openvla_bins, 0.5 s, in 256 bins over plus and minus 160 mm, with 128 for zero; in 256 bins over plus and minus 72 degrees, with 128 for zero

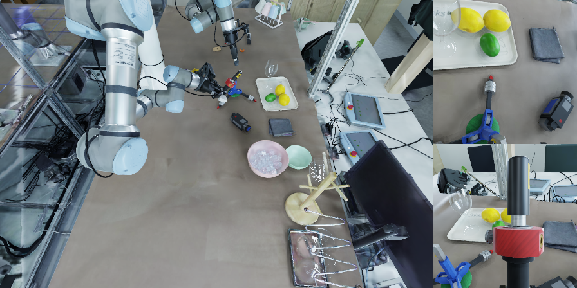R 35 -275 1154, 76 9 64, 29 84 -46, 27. L 114 -458 1254, 27 82 51, -10 55 -83, 50. Camera 1009, 0 -58 -82

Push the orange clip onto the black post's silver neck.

128 128 128 128 128 128 0 148 74 214 142 99 90 144
